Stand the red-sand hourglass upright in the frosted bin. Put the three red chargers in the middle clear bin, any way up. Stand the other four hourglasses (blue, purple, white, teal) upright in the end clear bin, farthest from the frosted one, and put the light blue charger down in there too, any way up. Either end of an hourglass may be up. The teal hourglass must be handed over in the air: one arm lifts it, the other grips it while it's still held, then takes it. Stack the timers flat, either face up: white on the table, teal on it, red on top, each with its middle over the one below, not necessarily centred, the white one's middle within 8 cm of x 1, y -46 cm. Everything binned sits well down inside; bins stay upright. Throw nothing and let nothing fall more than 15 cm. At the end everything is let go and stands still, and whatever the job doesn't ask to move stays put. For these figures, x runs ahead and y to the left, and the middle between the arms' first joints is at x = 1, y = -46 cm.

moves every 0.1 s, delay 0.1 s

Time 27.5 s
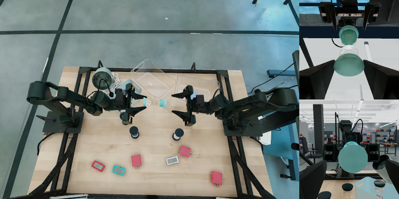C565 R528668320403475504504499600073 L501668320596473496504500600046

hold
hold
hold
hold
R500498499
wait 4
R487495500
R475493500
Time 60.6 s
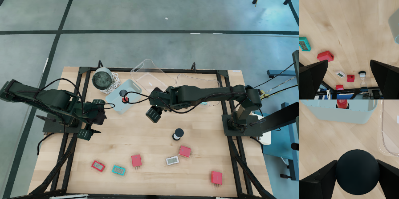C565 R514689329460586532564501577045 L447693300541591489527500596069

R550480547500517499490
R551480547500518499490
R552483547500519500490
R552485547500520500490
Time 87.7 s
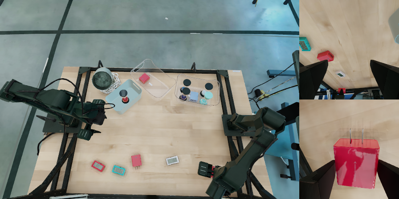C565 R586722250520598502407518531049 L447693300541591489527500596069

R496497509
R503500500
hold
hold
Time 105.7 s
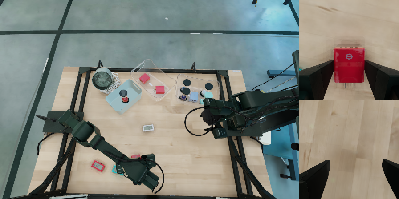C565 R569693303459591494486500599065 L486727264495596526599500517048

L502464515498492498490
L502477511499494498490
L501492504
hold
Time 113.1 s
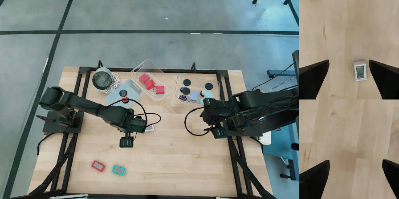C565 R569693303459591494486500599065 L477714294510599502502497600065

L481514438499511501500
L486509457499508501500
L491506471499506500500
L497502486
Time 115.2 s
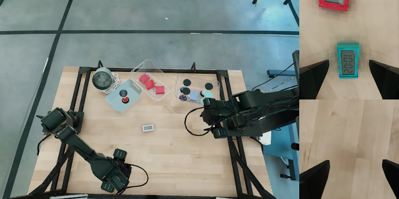C565 R569693303459591494486500599065 L463732251508600498530500595065

hold
hold
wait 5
L500500500500500500460
L500501501500500500460
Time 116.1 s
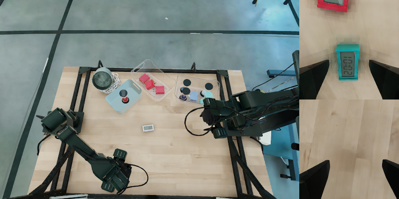C565 R569693303459591494486500599065 L463732251508600498530500595060

L500500499500500500460
L500500500500500500466
L500500500500500500468
L500499500500500500468
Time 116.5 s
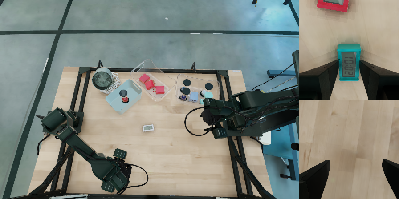C565 R569693303459591494486500599065 L463732251508600498530500595033

L500500500500500500468
L501488501
L503476504
L511474515500496499490
L516479524500493500490
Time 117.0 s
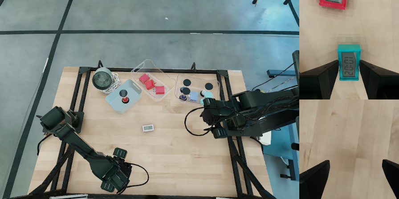C565 R569693303459591494486500599065 L464727253508600498529500596033

L512489517500495500490
L504496506
hold
hold
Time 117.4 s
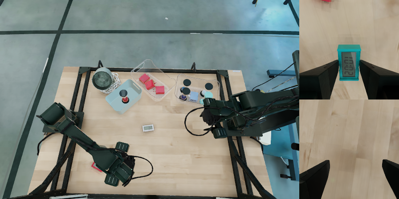C565 R569693303459591494486500599065 L468723258508600499525499597033

hold
L509498513500496500490
L518496526500493500490
L530496544500489500490
L537497554500487500490
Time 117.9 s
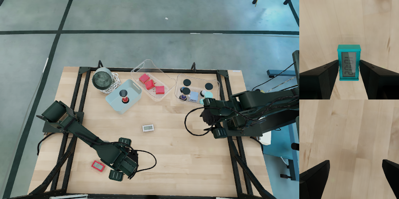C565 R569693303459591494486500599065 L473722265508600499518500598033

L540498560500487500490
L540500559500488500490
L540499558500488500490
L538499557500488500490
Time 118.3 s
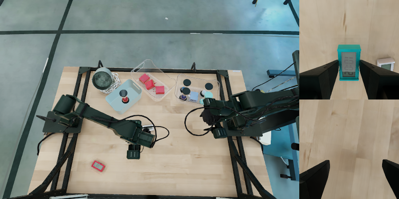C565 R569693303459591494486500599065 L489721288508600501500499600033

L531502547500490500490
L524506536500493500490
L515511520500497500490
L508513511
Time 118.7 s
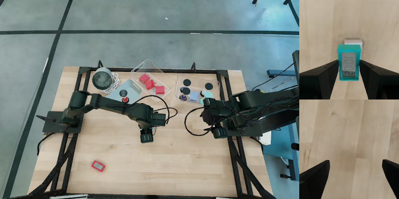C565 R569693303459591494486500599065 L500723305508600501488500599033

L503514503500499500490
L501511502
L501506500
hold
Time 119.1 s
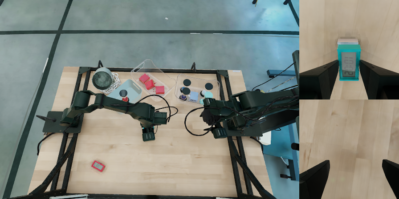C565 R569693303459591494486500599065 L502727307508600502487499599033

hold
hold
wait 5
L499500500500500500534
L499500500500500500534
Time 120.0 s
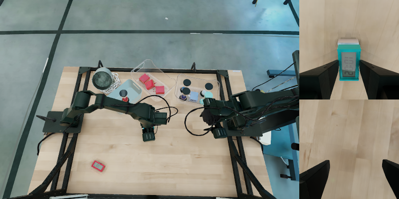C565 R569693303459591494486500599065 L502728307508600502487500599034

L499500501500500500529
L501500501500500500510
hold
hold
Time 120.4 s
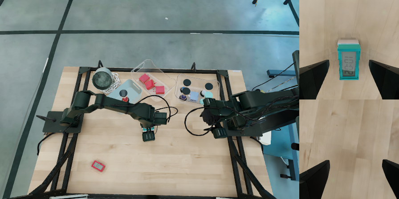C565 R569693303459591494486500599065 L501728307508600501487500599065

hold
hold
L499488498
L497477498
L484478487500503499500
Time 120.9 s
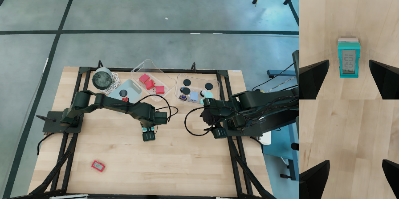C565 R569693303459591494486500599065 L501725307508600501487500599065

L470486476500506500500
L454496464500508501500
L445500459500509501500
L441501455500511500500
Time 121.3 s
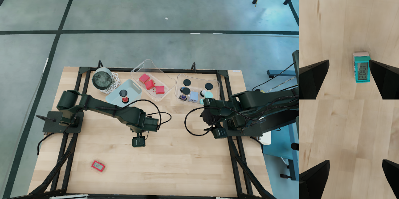C565 R569693303459591494486500599065 L488720296508600501495500600065

L442500455500513500500
L445500458500513500500
L448501461500514500500
L464500472500510500500
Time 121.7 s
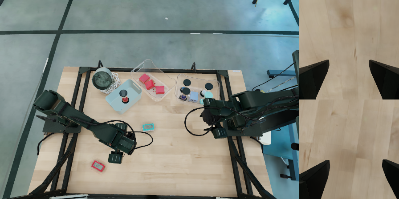C565 R569693303459591494486500599065 L465719279508600499513500599065

L476500481500507500500
L489501492500503500500
L496500498
hold
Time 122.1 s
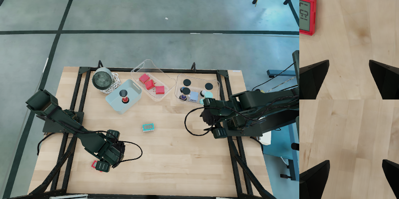C565 R569693303459591494486500599065 L456720272508600498521500598065

hold
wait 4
L485500488500506500500
L470500475500511500500
L455507465501517501500
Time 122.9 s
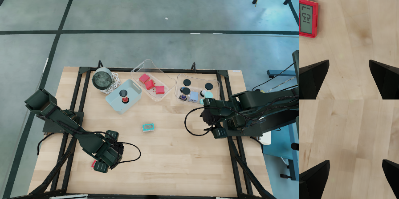C565 R569693303459591494486500599065 L453719269508600498526500597065

L449513461500519500500
L463522473500514500500
L480530486500508500500
L495526496
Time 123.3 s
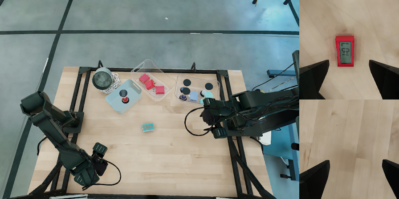C565 R569693303459591494486500599065 L437726257507600496545500589065

L499519499
L501510500
L499504500
hold
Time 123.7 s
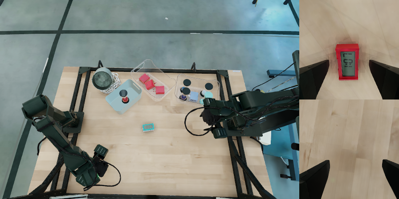C565 R569693303459591494486500599065 L436732257507600496547500588065

hold
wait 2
L501500500500500500460
L500500500500500500460
L501500499500500500460
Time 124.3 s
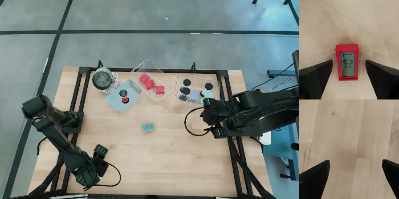C565 R569693303459591494486500599065 L436732257507600496547500588044

L500501500500500500466
L501500500500500500468
L499500499500500500468
L500500500500500500468
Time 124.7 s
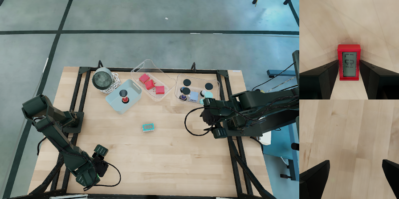C565 R569693303459591494486500599065 L436732257507600496547500588033

L501491500
L502483502
L511477507500496500490
L517477514500492500490
L524482518500490500490
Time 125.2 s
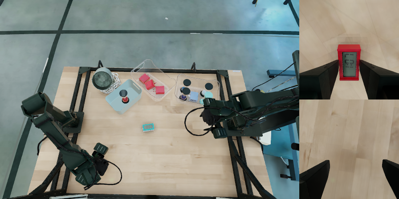C565 R569693303459591494486500599065 L439726259507600497543500590033

L525489519500490500490
L516495512500494500490
L505499504
hold
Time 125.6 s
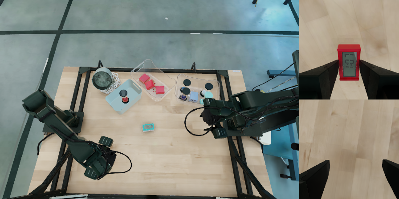C565 R569693303459591494486500599065 L446721264508600498533500594033

hold
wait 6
L512498509500496500490
L524497518500491500490
L540496531500486500490
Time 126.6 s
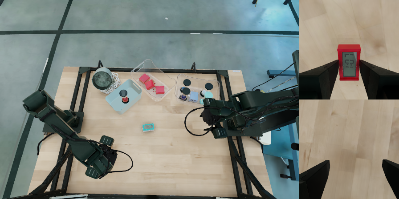C565 R569693303459591494486500599065 L449721266508600498530500595033

L550496539500483500490
L554496543500484500490
L555495542500486499490
L554495543500487500490
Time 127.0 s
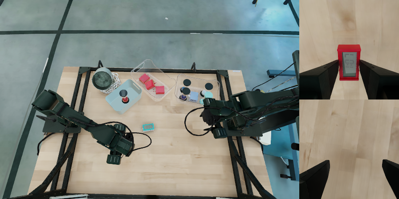C565 R569693303459591494486500599065 L469720282508600500509500600033

L555495542500488500490
L553495541500490500490
L552495540500491499490
L541499531500493499490
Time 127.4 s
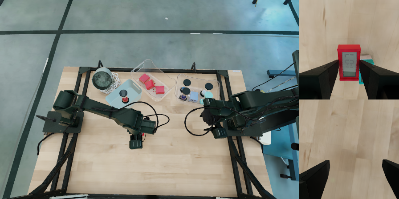C565 R569693303459591494486500599065 L490718298508600501493500600033

L531504523500495500490
L518509513
L510513508500498500490
L504513503
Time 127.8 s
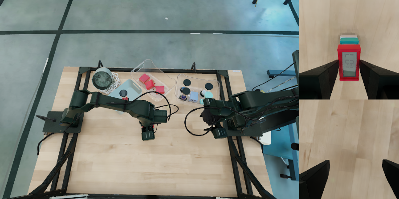C565 R569693303459591494486500599065 L501720307508600502487499599033

L501511500
L499505500
hold
hold
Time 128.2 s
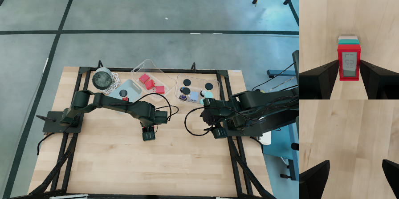C565 R569693303459591494486500599065 L502724307508600502487499599033

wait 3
L500500500500500500534
L500501500500500500534
L500501500500500500529
L500500500500500500510
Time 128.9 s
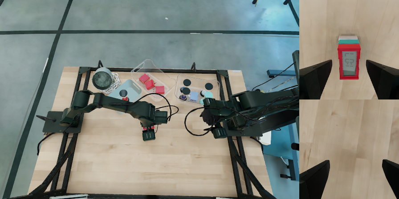C565 R569693303459591494486500599065 L502724307508600502487499599060

hold
hold
hold
L500489500
L499479501
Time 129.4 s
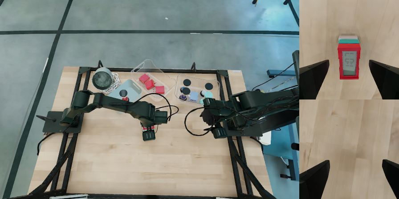C565 R569693303459591494486500599065 L502723307508600502487500599065

L489468497500503496500
L477463494500506494500
L460466490500511490500
L448468488499514487500
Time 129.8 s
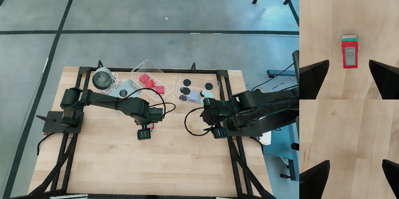C565 R569693303459591494486500599065 L495710306514599501492500600065

L441474486499516485500
L441475484500517485500
L446479486500515487500
L451481488500514490500
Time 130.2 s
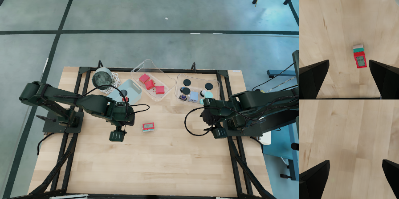C565 R569693303459591494486500599065 L473699300533594495514501599065

L465486492500510494500
L476491493500507496500
L489496497500503498500
L496499499
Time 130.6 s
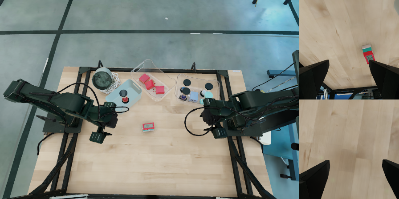C565 R569693303459591494486500599065 L460694297540591490526499596065

hold
hold
hold
hold
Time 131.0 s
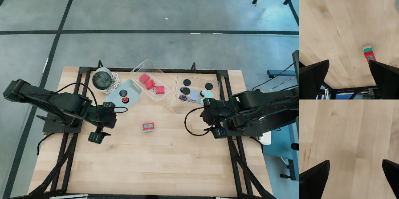C565 R569693303459591494486500599065 L459693297540591489527500596065

hold
hold
hold
hold
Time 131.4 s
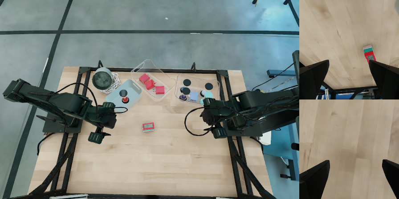C565 R569693303459591494486500599065 L459694297540591489527500596065

hold
hold
hold
hold
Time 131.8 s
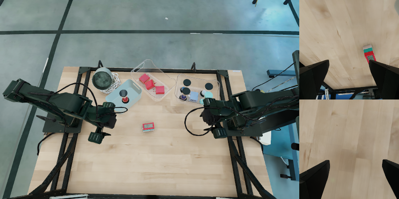C565 R569693303459591494486500599065 L459694297540591489527499596065

done
